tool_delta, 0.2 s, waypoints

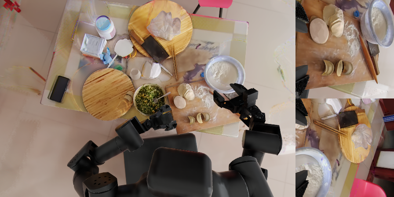R 377 890 200, -31 58 75, 92 0 38, 82. L 141 1004 59, 68 69 26, 35 1 -94, 62. Camera 1149, 0 99 15, 100 0 0

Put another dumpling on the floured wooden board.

L433429427508499493501
